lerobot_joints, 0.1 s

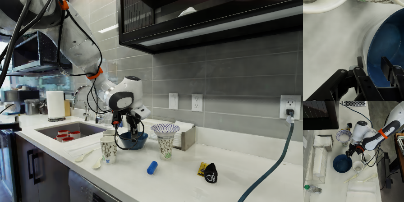R joints 5 15 8 -121 25 153 32, 628 170 85, 25 31 -92, 58 71 40, 36. Camera 113 -433 359, 74 67 -9, 67 -74 -1
{"j1.pos": 4.6, "j2.pos": 15.0, "j3.pos": 8.4, "j4.pos": -121.4, "j5.pos": 24.6, "j6.pos": 153.2, "j7.pos": 32.1, "grip.pos": 40}

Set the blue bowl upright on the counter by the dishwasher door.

{"j1.pos": 4.9, "j2.pos": 15.3, "j3.pos": 8.0, "j4.pos": -121.1, "j5.pos": 23.9, "j6.pos": 153.4, "j7.pos": 32.8, "grip.pos": 40}
